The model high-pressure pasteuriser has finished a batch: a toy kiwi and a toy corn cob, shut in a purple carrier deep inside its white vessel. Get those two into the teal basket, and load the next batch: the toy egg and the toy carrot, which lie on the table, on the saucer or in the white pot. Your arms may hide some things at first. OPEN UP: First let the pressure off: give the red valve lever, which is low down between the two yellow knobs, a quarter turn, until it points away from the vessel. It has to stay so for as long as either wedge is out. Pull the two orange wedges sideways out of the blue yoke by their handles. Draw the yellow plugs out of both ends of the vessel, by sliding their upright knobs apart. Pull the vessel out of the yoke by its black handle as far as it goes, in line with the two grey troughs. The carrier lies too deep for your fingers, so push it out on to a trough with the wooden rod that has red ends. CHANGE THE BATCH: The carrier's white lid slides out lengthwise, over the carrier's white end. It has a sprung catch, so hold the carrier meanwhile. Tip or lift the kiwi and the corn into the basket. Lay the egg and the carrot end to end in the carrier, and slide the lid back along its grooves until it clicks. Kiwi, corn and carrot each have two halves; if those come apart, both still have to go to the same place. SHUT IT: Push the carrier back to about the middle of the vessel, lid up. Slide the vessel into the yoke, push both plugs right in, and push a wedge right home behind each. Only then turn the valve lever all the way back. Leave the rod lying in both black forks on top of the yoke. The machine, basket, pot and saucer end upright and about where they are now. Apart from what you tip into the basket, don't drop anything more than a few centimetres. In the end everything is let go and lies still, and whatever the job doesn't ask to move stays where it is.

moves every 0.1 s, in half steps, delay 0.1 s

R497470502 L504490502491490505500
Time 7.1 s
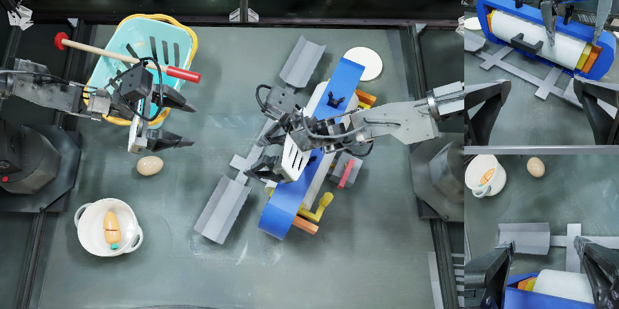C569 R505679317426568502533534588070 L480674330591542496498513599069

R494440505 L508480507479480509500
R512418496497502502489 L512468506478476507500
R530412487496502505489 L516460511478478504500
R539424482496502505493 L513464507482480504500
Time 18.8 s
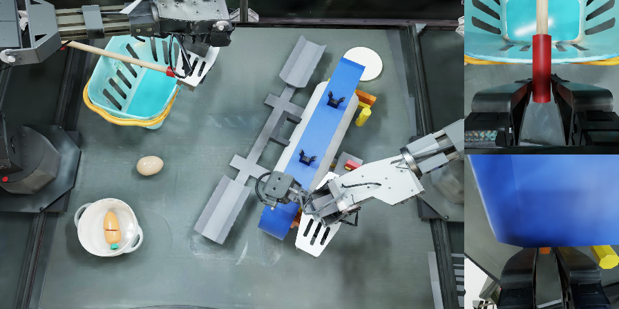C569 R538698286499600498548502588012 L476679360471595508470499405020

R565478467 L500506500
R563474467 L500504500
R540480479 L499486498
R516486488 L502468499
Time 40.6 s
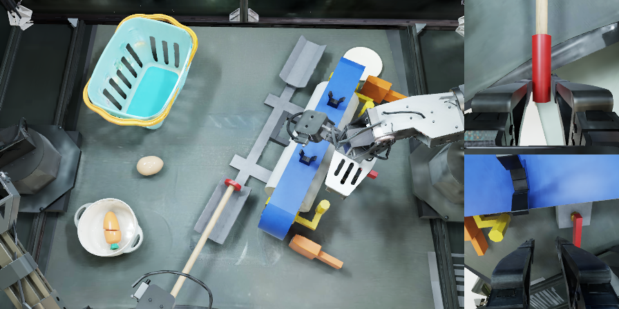C569 R551683311502600500556499583023 L463700240513595530410498544020

R489420561507544502500
R465446560508546504500
R447472556508546504505
R439484555508546504505
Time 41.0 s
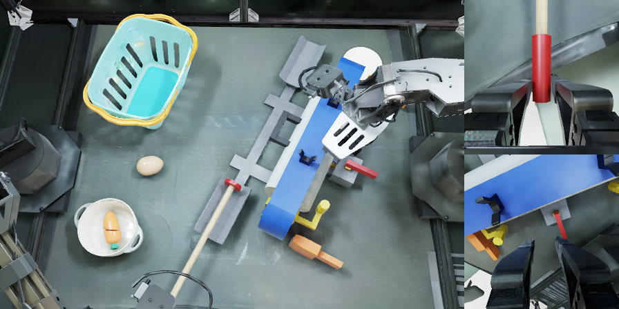C569 R549671321501600503576498565024 L463700240513595530410498544020

R435488556508546504505
R433490557508544504500
R435490556507544502500
R435488556507546502500
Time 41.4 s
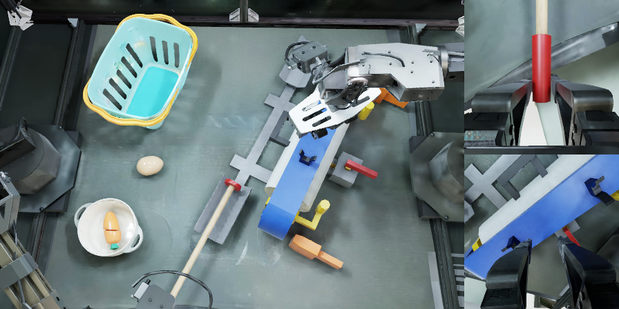C569 R539671329501600506591496542029 L463700240513595530410498544020

R441492554508546504500
R447498549508546504500
R459506542508546504505
R465512537508546504505
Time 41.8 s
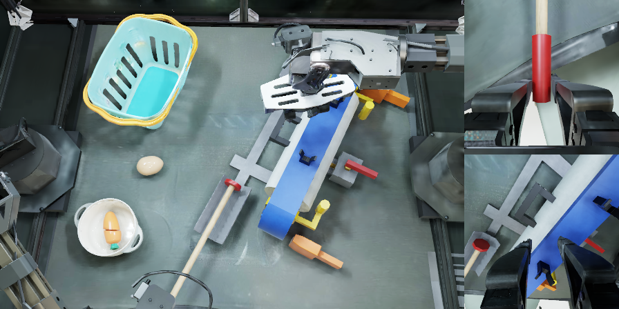C569 R530672336503600509599496515030 L463700240513595530410498544020

R475520530508544504500
R478524524508544504500
R488528520508544504500
R491532517508546504500
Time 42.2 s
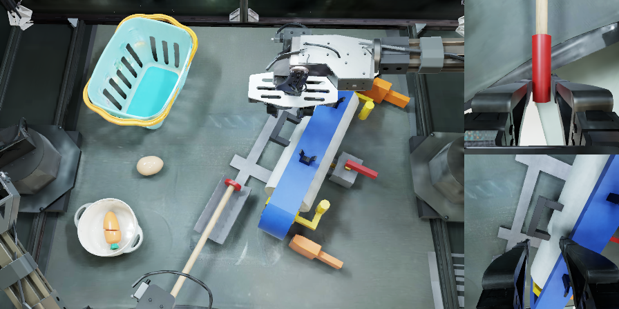C569 R526678339505599511598497483034 L463700240513595530410498544020

R498538514508544504500
R506544511508544501500
R505544509507530502500
R505542509504516499500
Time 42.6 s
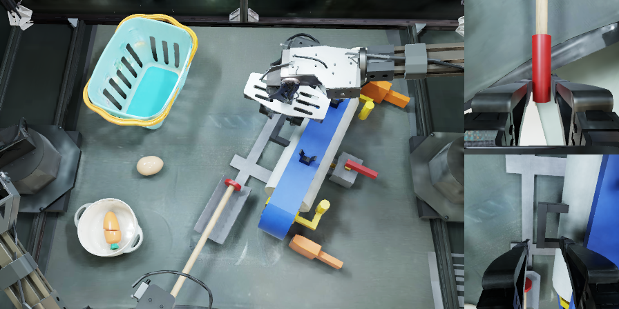C569 R525684340506599513592500460034 L463700240513595530410498544020

R502534509504506499500
R503526508
R502520509503504500500
R503516508
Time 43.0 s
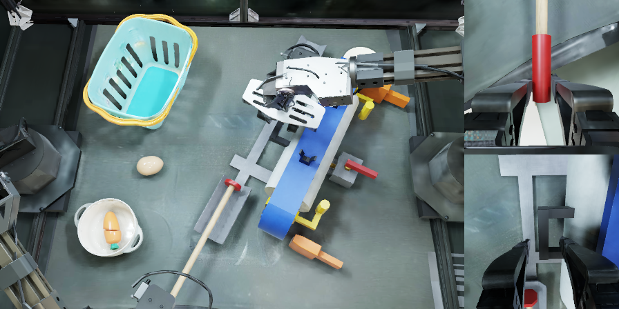C569 R525691340507599514590500455034 L463700240513595530410498544020

R506514508
R506514508504504499500
R505512509
R505510506
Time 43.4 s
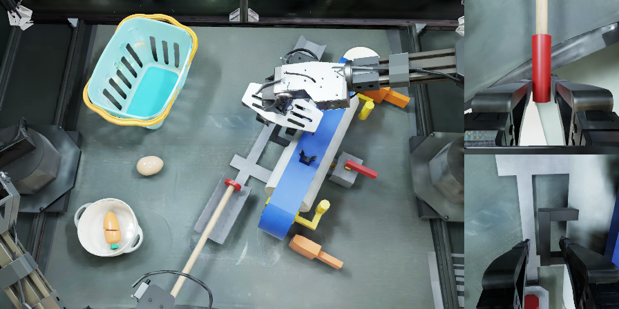C569 R524694340507599514589500454034 L463700240513595530410498544020

R505504506
R506500505
R508496507
R505496506
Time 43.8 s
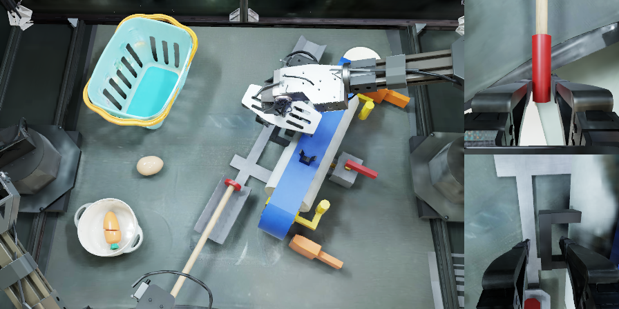C569 R524696341507599514588500453034 L463700240513595530410498544020

R506496505
R505494506
R506494505
R504494505
R502494503
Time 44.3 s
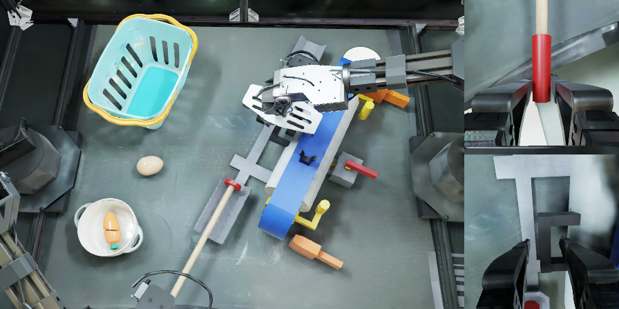C569 R525696341508599515589500454034 L463700240513595530410498544020

R500494500
R500494500
hold
hold
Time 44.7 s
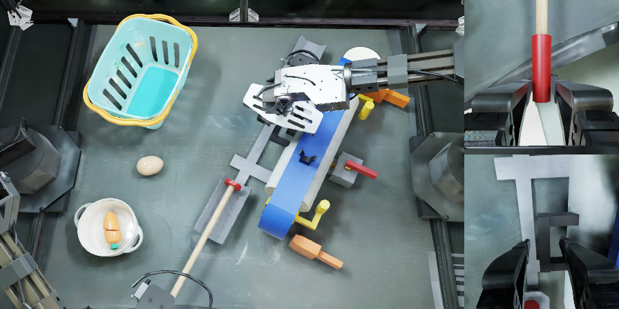C569 R525696341507599515588501453034 L463700240513595530410498544020

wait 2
R497498500498500501493
R497500502498500501493
R497500502500500500487
R494500502500500500490
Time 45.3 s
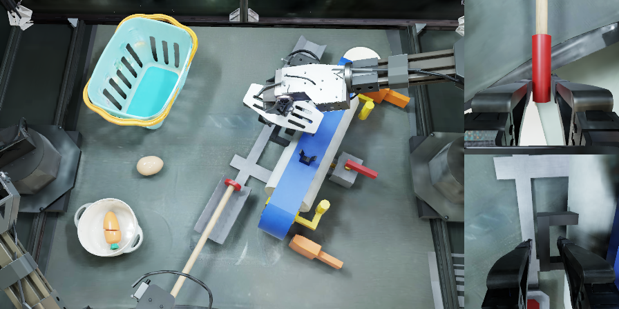C569 R525695341507599515588501453026 L463700240513595530410498544020

R473498514500500503494
R450498526502500506500
R436502535502500506500
R427502539505502509500
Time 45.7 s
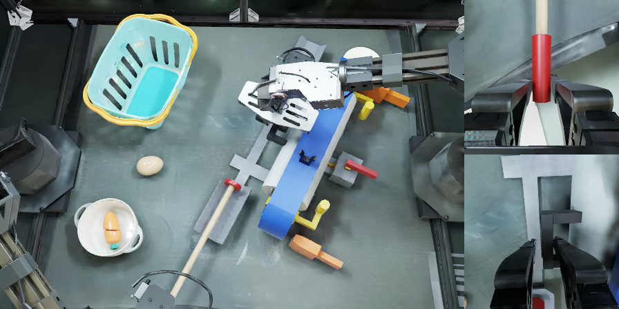C569 R521695343506599515588501453019 L463700240513595530410498544020

R425500540505500509500
R424500539505500509500
R430500537505500509500
R439500532505500509500
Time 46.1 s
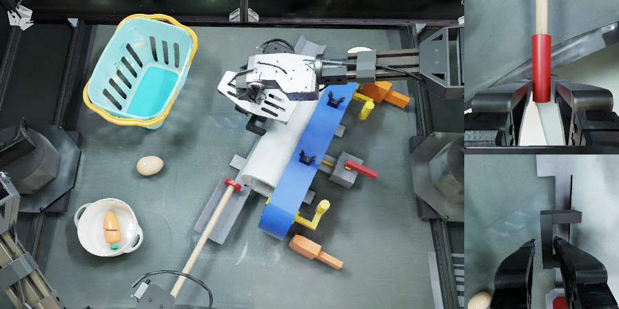C569 R510695348503599517588506453019 L463700240513595530410498544020

R449500529503498508500
R462500519502498506500
R468500517502498506500
R471500518
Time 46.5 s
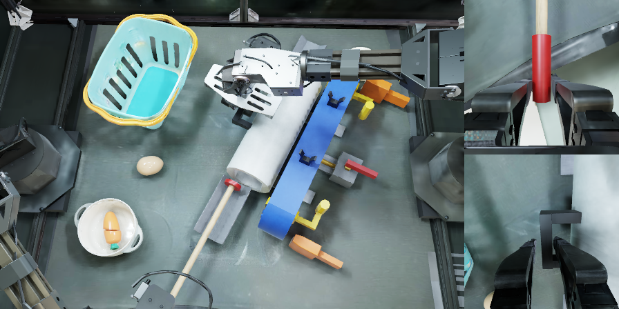C569 R504695352500598518588509453019 L463700240513595530410498544020

R469500516
R469498516
R474500515502500506500
R474498515502500506500
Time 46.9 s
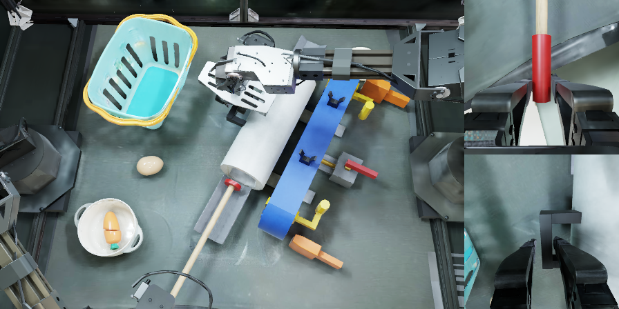C569 R501695353499598518588510453019 L463700240513595530410498544020

R474500515502498506500
R475498514
R480498513
R480500513502500506500
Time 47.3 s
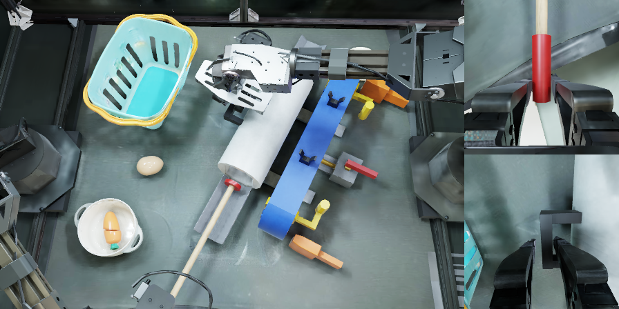C569 R499695354499598518588510453020 L463700240513595530410498544020

R480500510502500506500
R480498513502500506500
R481498512502500506500
R481498512503500508500
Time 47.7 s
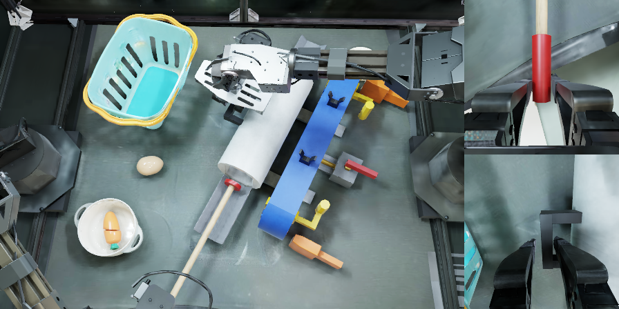C569 R499695354500598518588509453020 L463700240513595530410498544020

R480498510503500508500
R481500512503498508500
R480498513503500508500
R481500512502500506500
R481500515503498508500
R480500510503498508500
R495500504503500508513 L508500514
R509502498503500508513 L518500529
R513472497502500506507 L522500538
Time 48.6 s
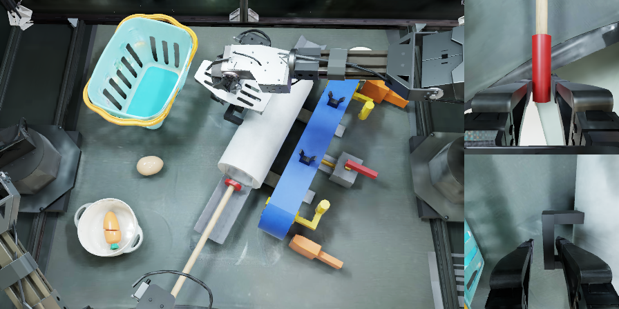C569 R499696354498598519588511453028 L463701241513595530410498544020

R511432501 L526494540500498497490
R506412505 L523488536
R516414518501498502505 L524488544
R527418532503498500505 L531488557
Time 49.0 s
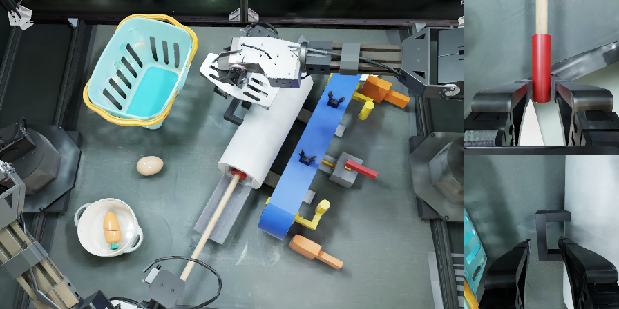C569 R502688354498598520587511453032 L467702247513594531410497544020

R531430537 L531488557
R539450551502502499510 L533488558
R547470554503500498509 L529490556
R558482561504500495505 L531492559
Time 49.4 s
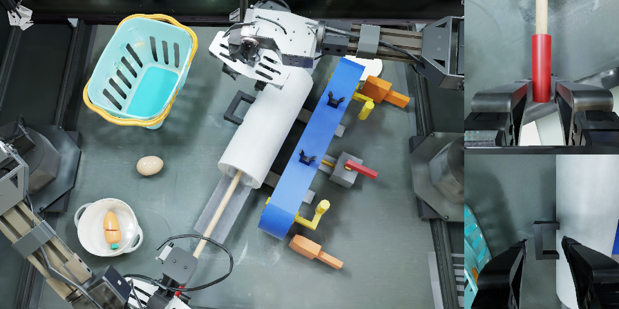C569 R508678360500598520588510453042 L472701256513594531410498544020

R562488563505500494509 L533490563
R562490563505500494509 L536490566
R561488562505500494506 L535490564
R561490559505500494518 L532490564
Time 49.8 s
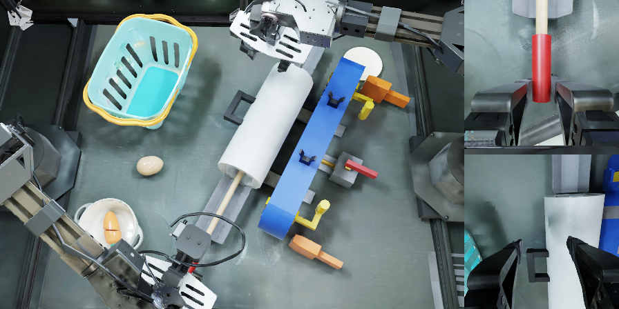C569 R519676371504597522588507453052 L477701265513594531410498544020

R562490561505500494517 L532490564
R562492561504500492510 L532492564
R561504559502500493500 L533492565
R564518557502500493500 L533490565
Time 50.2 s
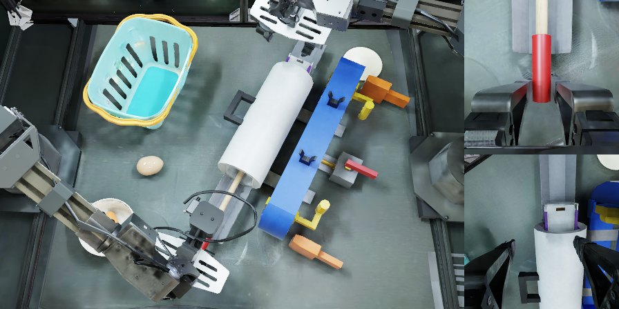C569 R530675380509597524588503453069 L482701275513594531410498544020

R560524552504500495500 L532492564
R544546534 L531492562
R532564518 L531492562
R525574509 L532490564
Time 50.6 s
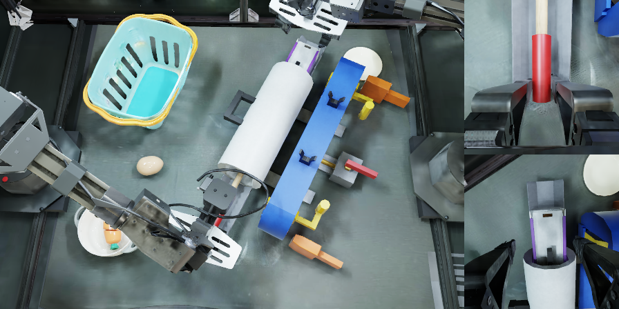C569 R539681388512596525588501452069 L487701285512594530410498544020

R515548506 L532490567
R509524505 L533492568
R502510503 L531492562
R502506503 L522490541
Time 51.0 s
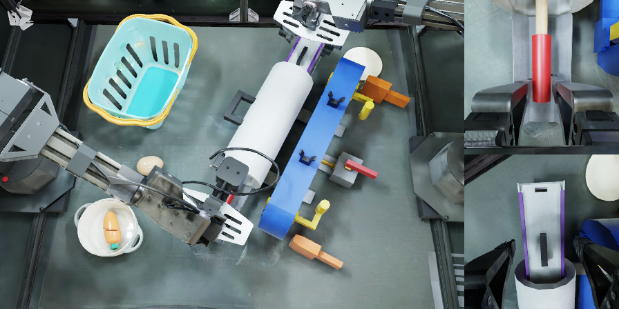C569 R542688388511596525588502453069 L492701295512594530410497544020

R502504503 L519490531
R500504503 L518490526
R501506502 L522488528
R500506500 L521490527
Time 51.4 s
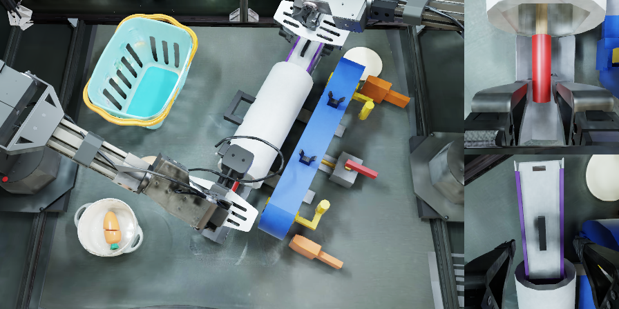C569 R542688388511596525588502453069 L494701300511595531410497544020

R500504500 L521490524
R500504500 L519492521
R502504499 L518492519
L518494519
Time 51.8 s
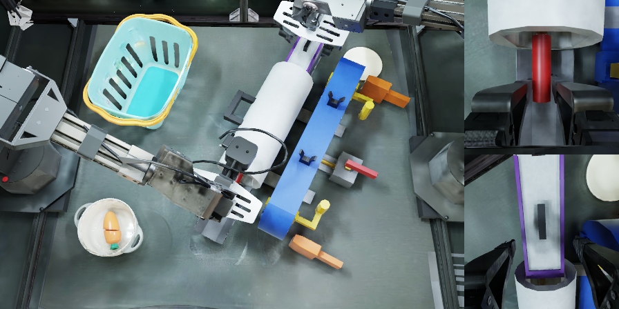C569 R542689389511596525588502453069 L496701304512595530410497544020

L516494518
L513496513
L509496508
L511496507
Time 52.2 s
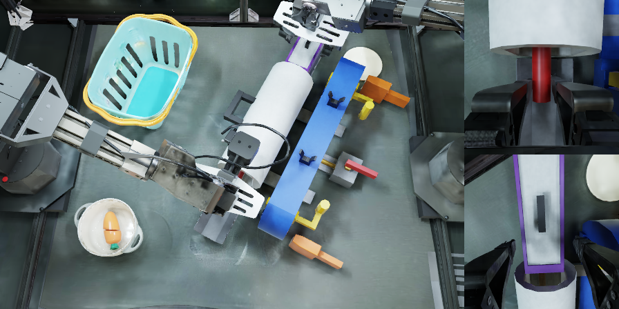C569 R542689389511596525588502453069 L497701305512595530410498544020

L509496505
L509496505
L509496505
L506498505
L504500502
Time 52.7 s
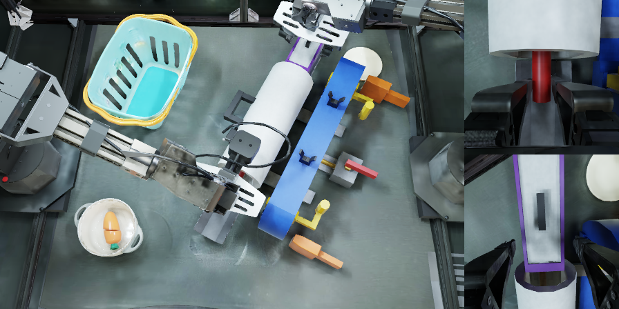C569 R542689389512596525588502453069 L498700306513594530410498544020

hold
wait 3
R500484503500490497500 L486498473
R501470504499482498500 L474498447
R501460507500478500500 L464500431
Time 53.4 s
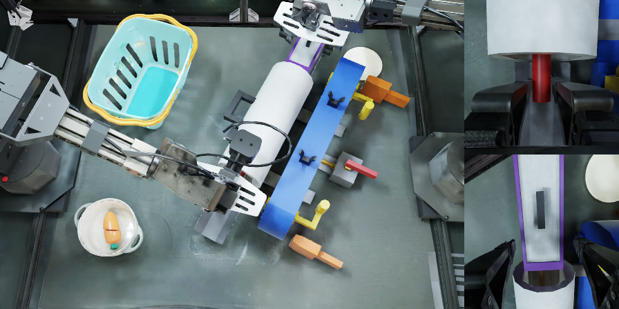C569 R542689388512596525590500456069 L498700305513594530410499543020

R496462508500476503500 L455500419
R496468508500472503500 L452500418
R493476508498472504500 L454496427
R496478508498470504500 L452494426
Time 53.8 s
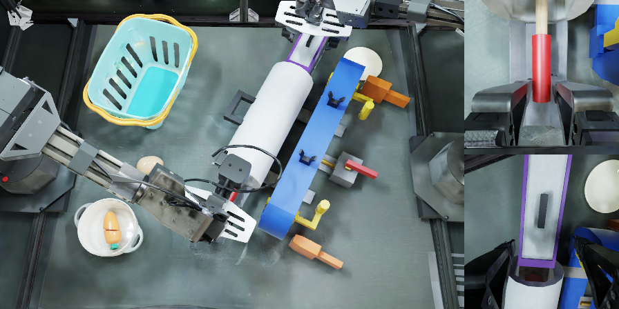C569 R542686389511596524596497471069 L493701293514594531410499544020

R496480508498470504500 L451494424
R498482507498472504500 L452496428
R498484504498472504500 L452496426
R500486503498470504500 L451494424
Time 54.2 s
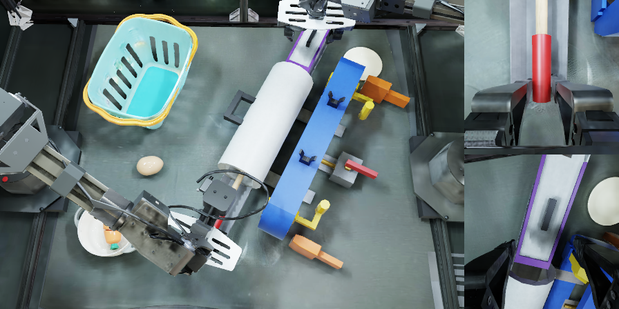C569 R542685391506597523599497488069 L486700282513594531410499544020

R502488503500472503500 L456496428
R501490504498470504500 L455498423
R500490503497468502500 L454500422
R501490504497472502500 L456502428
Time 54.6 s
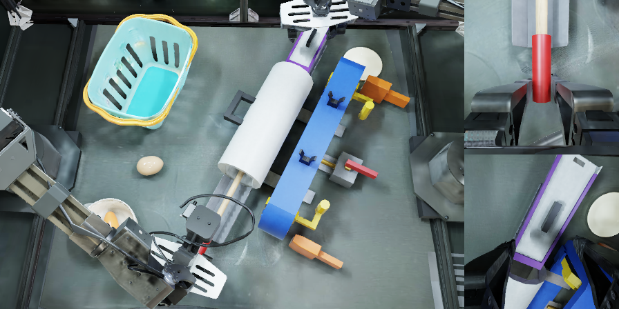C569 R542684392502598522600496507069 L480700270514594530410499544020

R500488503498472501500 L454502424
R498486504497470502500 L453502423
R500488503497472502500 L455502429
R499486506498472504500 L454502427
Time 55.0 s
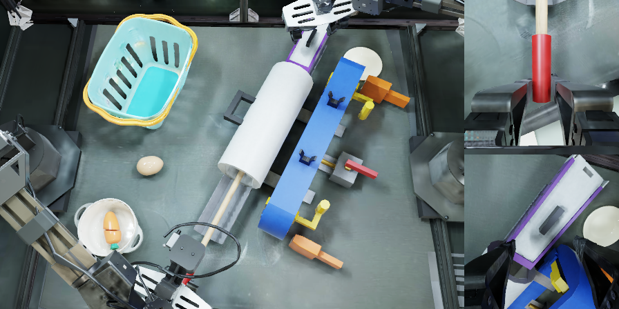C569 R542685393500598519597495525069 L474699258514594530410499544020

R498486504498470504500 L454500424
R496484505499472506500 L456502430
R498486504498472504500 L452502428
R496484505498470504500 L451500424
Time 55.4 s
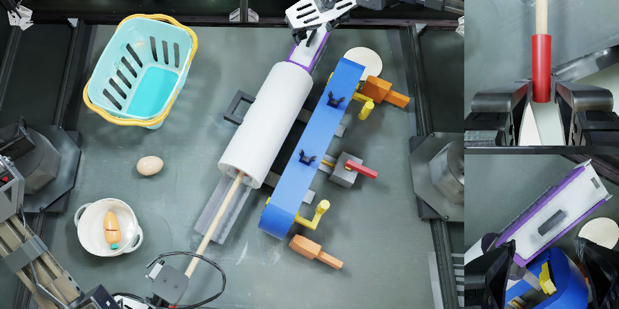C569 R542685393497599516590496542069 L468700246514594530410499544020

R498486504498472504500 L453500430
R496484505498468504500 L464500454
R496482508498462504500 L480498478
R495482509498464504500 L488470494
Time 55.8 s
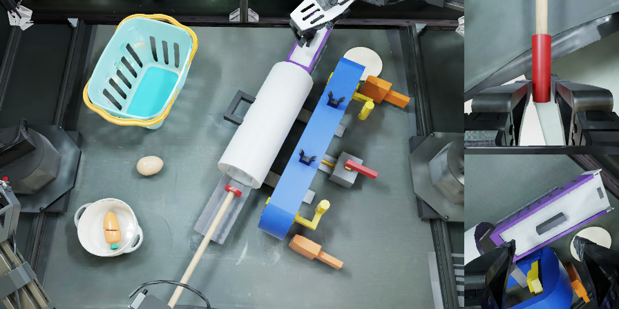C569 R542685394495599513580497560069 L463700236514594530411499545020

R493484508498468504500 L493440501
R493486508498472504500 L493416501
R491490505498482504500 L494428499
R492490506498482504500 L494422499
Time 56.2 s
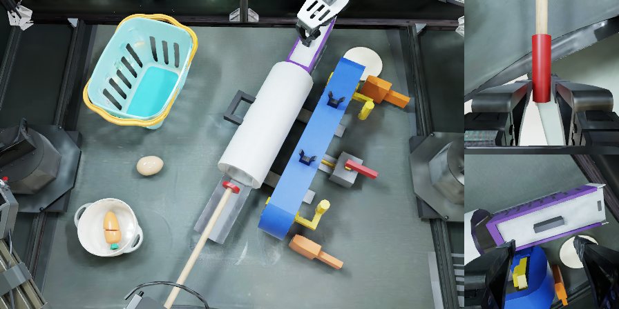C569 R543683395492599509566498575069 L463691236513594532410498544020

R491490505497476502500 L496414501
R492492506497472502500 L496400501
R494494505497482502500 L496422501
R492492506498480504500 L506424508495500496490
